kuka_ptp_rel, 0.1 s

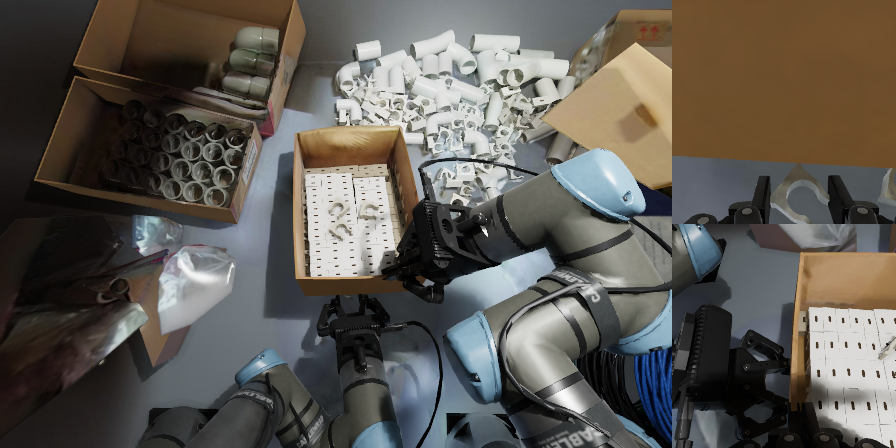R joints -64 -86 -122 -64 129 -66, 353 -91 203, -28 58 -77, 96 11 -27, 4. L joints -140 -111 -141 7 126 -50, 313 -28 42, 69 10 -72, 14 -99 -1, 41. Camera 352 1 771, 14 0 -99, 2 -100 0

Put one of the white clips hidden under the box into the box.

R: GRIP(0.0)
L: PTP_REL {A1 -0.98, A2 5.87, A3 0.06, A4 -7.07, A5 -0.58, A6 -1.21}
L: GRIP(1.3)
